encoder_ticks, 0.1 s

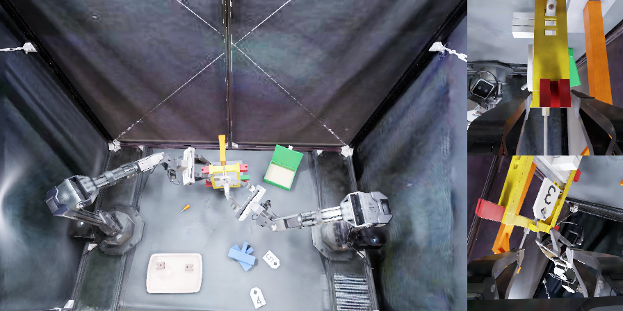R joints 2 -1 39 -111 49 -71, 132 -20 222, 67 72 -19, -72 57 -39, 60. L joints 43 -6 30 127 -36 73, 217 77 198, 7 -77 -64, 100 9 0, 42. Camera -241 -32 1236, 45 1 -89, 2 -100 0
2071,2034,2490,786,2600,1240,60,2536,1978,2389,3494,1639,2881,42

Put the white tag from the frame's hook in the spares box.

2139,2227,2322,951,2835,1332,60,2536,1978,2389,3494,1639,2881,0
